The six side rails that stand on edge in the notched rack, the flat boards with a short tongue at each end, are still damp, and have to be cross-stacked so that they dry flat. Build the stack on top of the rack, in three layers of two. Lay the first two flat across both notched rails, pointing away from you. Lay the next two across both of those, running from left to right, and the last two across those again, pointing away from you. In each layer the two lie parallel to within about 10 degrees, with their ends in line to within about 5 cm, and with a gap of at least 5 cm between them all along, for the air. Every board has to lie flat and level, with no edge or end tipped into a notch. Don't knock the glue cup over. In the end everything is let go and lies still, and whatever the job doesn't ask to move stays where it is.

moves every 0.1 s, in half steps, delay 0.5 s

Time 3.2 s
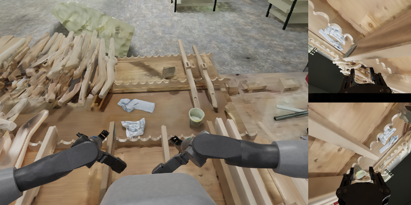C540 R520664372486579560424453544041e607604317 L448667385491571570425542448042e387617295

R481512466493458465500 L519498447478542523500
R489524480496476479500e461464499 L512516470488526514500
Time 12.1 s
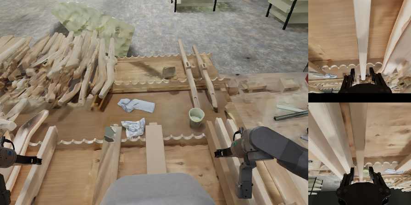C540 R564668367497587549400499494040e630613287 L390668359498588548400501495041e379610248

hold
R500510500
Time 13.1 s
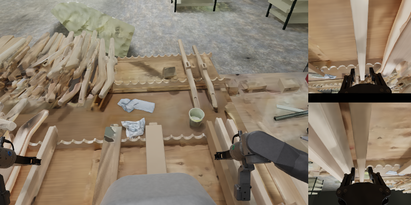C540 R565673367498587549400500495034e630614287 L390668359498588548400500495041e379609248

R503500499500500500480
R498470499498500499479
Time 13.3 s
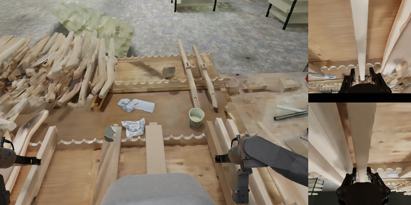C540 R565678367498587549400500495027e630614288 L390668359498588548400500495041e379609248

R496440500
R472430517506488496490
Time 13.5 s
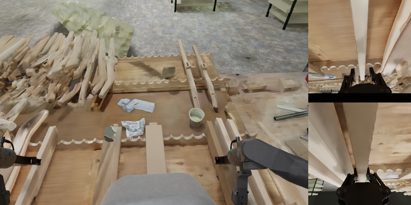C540 R565678367498587549400500495021e630615287 L390668359498588548400500495041e379609248

R452438528510478491490
R416458537512458481490
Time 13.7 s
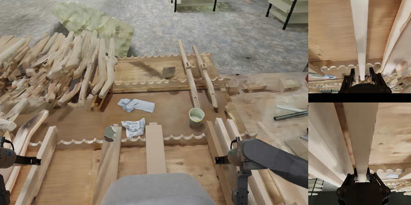C540 R565678367498587549400500495021e630615287 L390668359498588548400500495041e379609248

R392468549516444472490
R381482549518440471490
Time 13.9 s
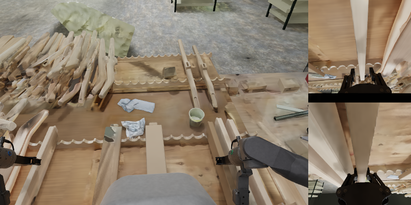C540 R565674365498589546400500495021e629613288 L390668359498588548400500495041e379609248

R384490548523442470490
R389496546525444471490
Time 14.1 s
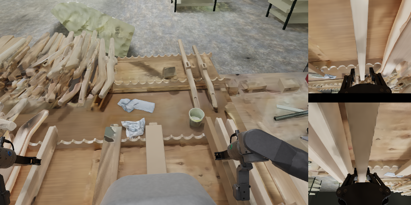C540 R560669367497588548401504488021e627611293 L390668359498588548400500495041e379609248

R390496544526446472490
R395498542531448472490
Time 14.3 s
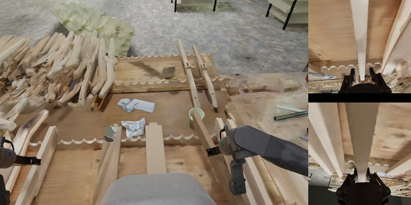C540 R550666372496585552406515469021e622607301 L390668359498588548400500495041e379609248

R394498539535448473490
R396500538538452476490
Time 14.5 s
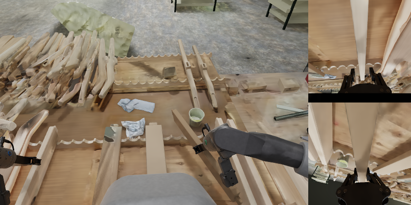C540 R541665376494582556414525455021e616605308 L390668359498588548400500495041e379609248

R398502539539454477490
R398500539543454479490
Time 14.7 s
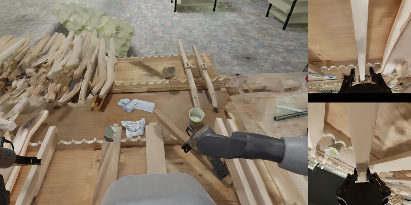C540 R530665381491577563428539442021e610605315 L390668359498588548400500495041e379609248

R398496539545454479490
R399498537548456483490
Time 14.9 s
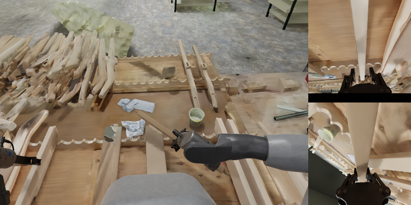C540 R516665387484568571450557435021e602606322 L390668359498588548400500495041e379609248

R397496540551458486490
R417524533541466489490
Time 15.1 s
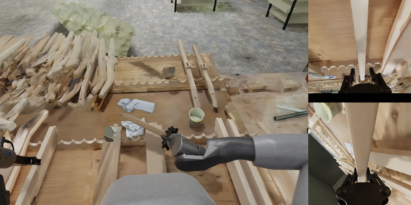C540 R508665390479561576462567436021e597607325 L390668359498588548400500495041e379609248

R437548526533476492490
R470550516517488496490
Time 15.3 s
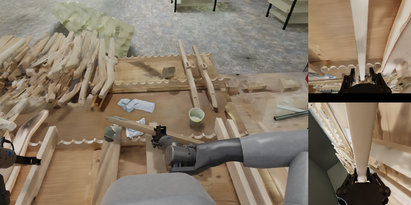C540 R497665394469550581479579442021e591606328 L390668359498588548400500495041e379609248

R491538507
R500510506e486498503
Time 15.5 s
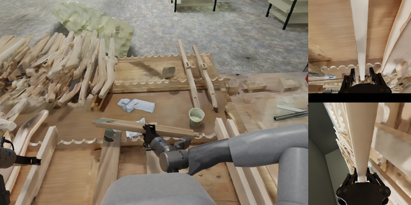C540 R486665398458538582492589455021e584605330 L390668359498588548400500495041e379609248

R498496504e489490500
R498490504
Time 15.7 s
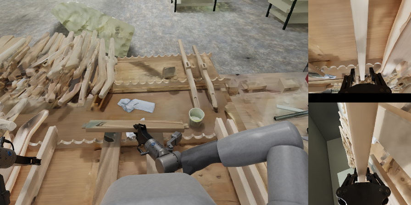C540 R478668400449527582500595468021e578607333 L390668359498588548400500495041e379609248

R498490504
R498490504
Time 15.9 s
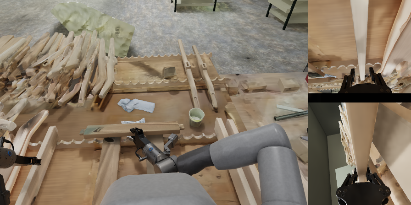C540 R476675401447526581502596471021e574611334 L390668359498588548400500495041e379609248

R498490504
R498492504
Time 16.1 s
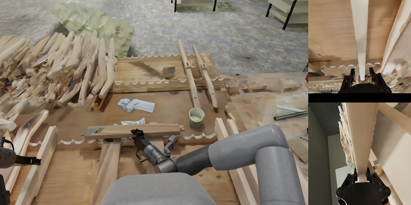C540 R476676401447525581502596471021e573611334 L390668359498588548400500495041e379609248

R499494502
R499494502
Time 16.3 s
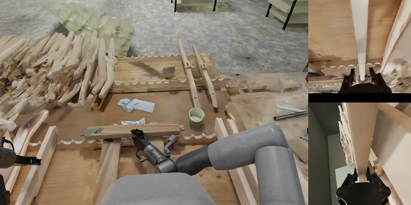C540 R476676401447525581502596472021e573610334 L390668359498588548400500495041e379609248

R499496502
hold
hold
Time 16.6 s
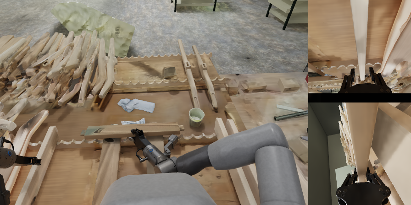C540 R476675402447525581502596472021e572610334 L390668359498588548400500495041e379609248

hold
hold
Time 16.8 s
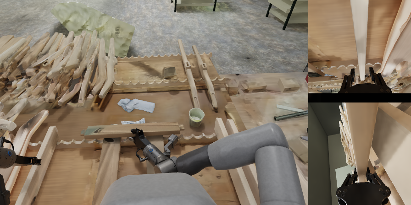C540 R476675402447525581502596472021e572610334 L390668359498588548400500495041e379609248

R500504500500500500516
R500508500500500500516
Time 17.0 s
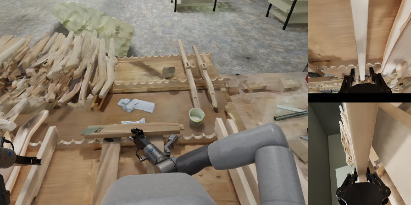C540 R476675402447524581502596472021e572610334 L390668359498588548400500495041e379609248

R499512497500500500529
R500516496498500499518
R500516496498500499530e488494502
R502516496498500499522e487492501
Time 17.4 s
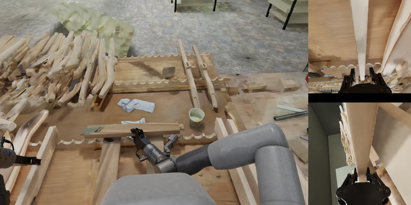C540 R476674402447524581502596473022e572610334 L390668359498588548400500495041e379609248

R502514484493498497513
R506512470486500497500
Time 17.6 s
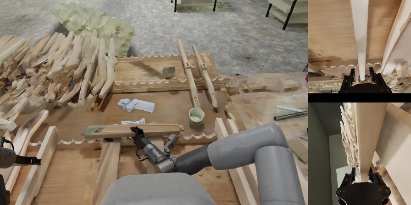C540 R475674402447523581501596473038e572610334 L390668359498588548400500495041e379609248

R520498445475508498500
R531482428465516501500
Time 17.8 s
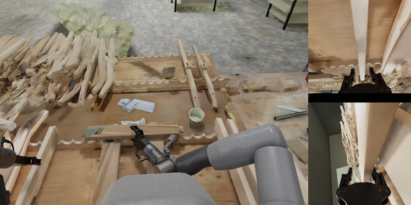C540 R475675402447523582501596473054e572611334 L390668359498588548400500495041e379609248

R561456440465532507492
R587442460467548512492
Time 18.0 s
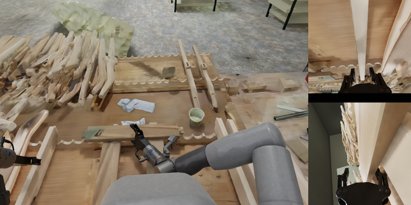C540 R475675402447523581500596473070e571610334 L390668359498588548400500495041e379609248

R604452471469550522489e577522480
R610468473470548527493e583528475
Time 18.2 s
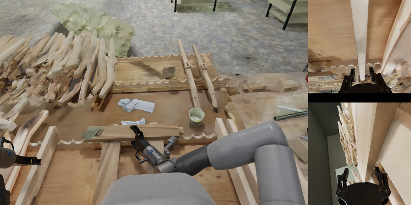C540 R476675398448528581501594467071e572607334 L390668359498588548400500495041e379609248

R623496474469548528491
R620502475470544531494
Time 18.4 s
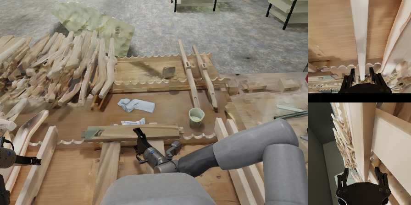C540 R481672392455538581496590456070e577605332 L390668359498588548400500495041e379609248

R623514472469542533492
R625514475471542534495
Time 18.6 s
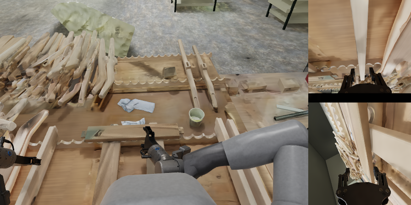C540 R491666389468544584481584449063e584604330 L390668359498588548400500495041e379609248

R625518473471542536493
R625514473472542536495
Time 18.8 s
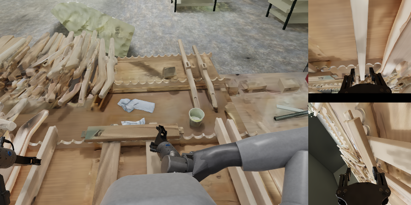C540 R504663387479551584463575445058e593607327 L390668359498588548400500495041e379609248

R624508470471542534492
R624502470469544533494e564528405
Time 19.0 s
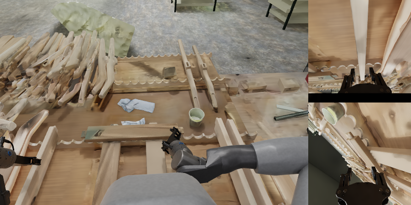C540 R520663384487559580442561446052e604609320 L390668359498588548400500495041e379609248

R623492472469546533500e551526411
R623492472470546531500
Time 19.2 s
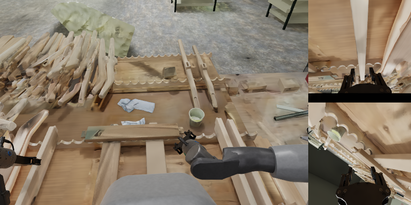C540 R533664382492565575427547451048e614611312 L390668359498588548400500495041e379609248

R609502475472542526500
R598512477476538523500
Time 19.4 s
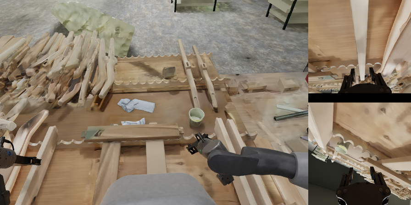C540 R542665380494570571417536457045e620612305 L390668359498588548400500495041e379609248

R554526485484520513500
R517536494494506504500
